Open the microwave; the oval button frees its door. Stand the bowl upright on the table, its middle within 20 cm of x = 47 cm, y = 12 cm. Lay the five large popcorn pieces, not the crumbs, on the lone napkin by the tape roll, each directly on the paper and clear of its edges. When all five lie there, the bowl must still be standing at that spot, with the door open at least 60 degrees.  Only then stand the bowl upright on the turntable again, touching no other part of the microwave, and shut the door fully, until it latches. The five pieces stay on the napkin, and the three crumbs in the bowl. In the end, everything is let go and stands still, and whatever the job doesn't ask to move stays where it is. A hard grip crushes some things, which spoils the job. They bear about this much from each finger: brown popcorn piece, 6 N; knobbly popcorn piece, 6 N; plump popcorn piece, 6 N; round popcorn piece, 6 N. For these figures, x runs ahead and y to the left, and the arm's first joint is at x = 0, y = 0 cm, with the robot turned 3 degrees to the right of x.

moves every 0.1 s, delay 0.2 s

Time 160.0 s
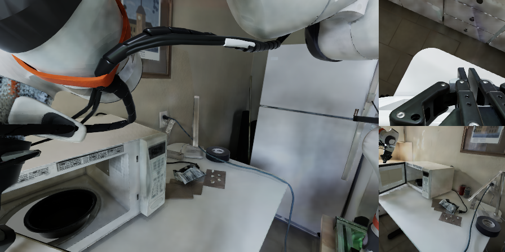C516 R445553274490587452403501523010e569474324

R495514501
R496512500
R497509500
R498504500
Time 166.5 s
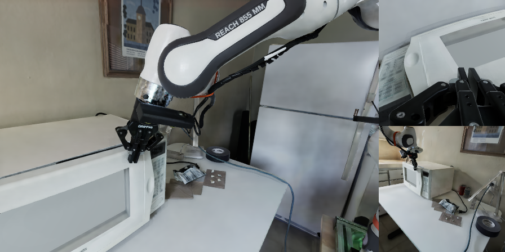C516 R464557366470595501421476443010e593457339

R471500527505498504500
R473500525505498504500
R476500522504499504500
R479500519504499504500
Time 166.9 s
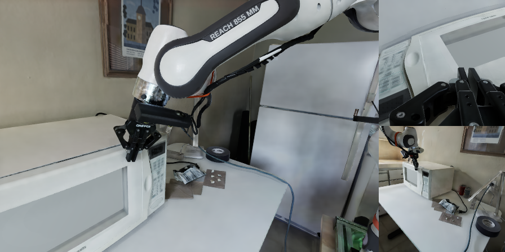C516 R462557369470595502422476442010e592458339

R479499518504500504500
R479499518504500504500
R479499518504500504500
R479499518504500504500
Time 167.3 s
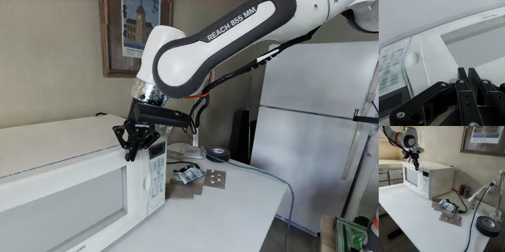C516 R462557369470595502422477441010e591458340

R479499518504500504500
R488498512504500504500
R497497506504500504500
R509493497504500504540
R521490489504500504540
R526489486503500503540
R531487480501500502540
R531486479501500502540
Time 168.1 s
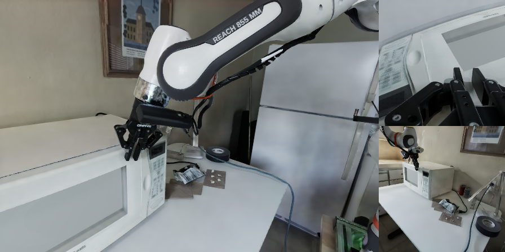C516 R464556368468595505423477440029e595456339

R529487480501501502540
R526490483501501502540
R521493486501501502532
R517494488501500502523
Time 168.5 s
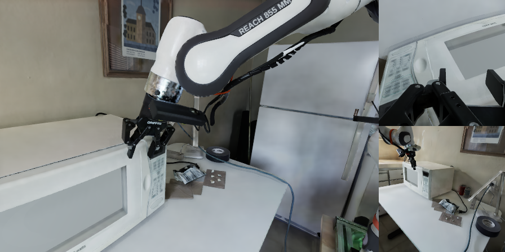C516 R472553364468595504423476440064e602453338

R513495490501500501514
R511495491502500501505
R510495491
R511495491
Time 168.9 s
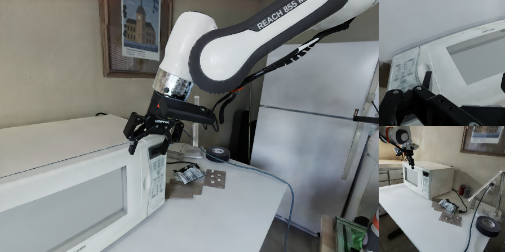C516 R476551362467594504424476440088e607452338

R511495491
R509496493
R507497494
R505498495
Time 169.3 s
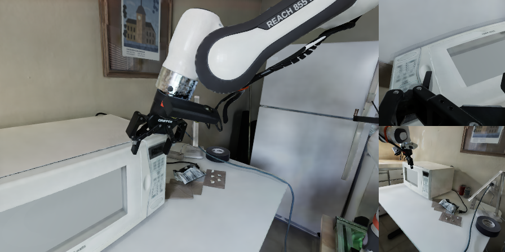C516 R478550360467594504424476440088e609451338

R504498496
R503499496
R503499496
R502499496
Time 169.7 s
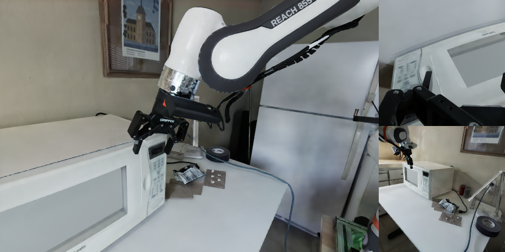C516 R479550360467594504424476440088e611451337

R501498498
hold
R500499502
R500500503
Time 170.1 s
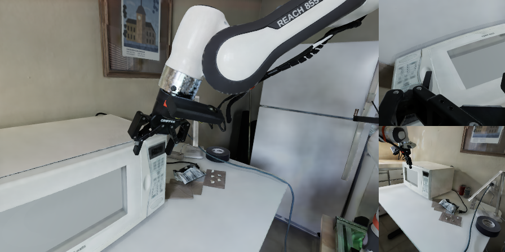C516 R479550358467594505424476440088e612451337

R500501503
R499501502
hold
hold
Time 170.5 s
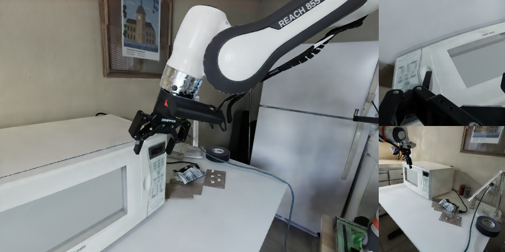C516 R479550359467594506423476440088e612451337

hold
hold
hold
hold
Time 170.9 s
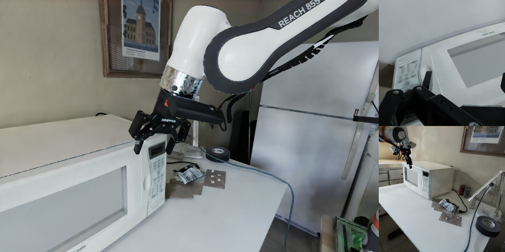C516 R479550359467594506423476440088e612451337

hold
hold
hold
hold
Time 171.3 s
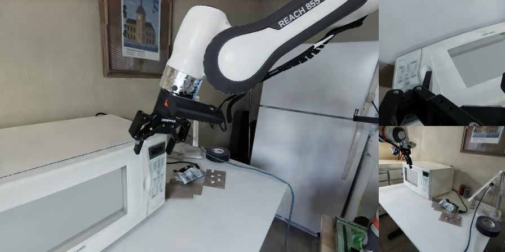C516 R479550359467594506423476440088e612451337

hold
hold
hold
hold
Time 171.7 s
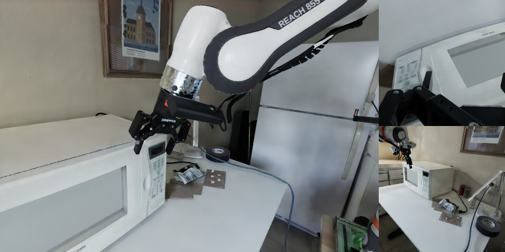C516 R479550359467594506423476440088e612451337

done
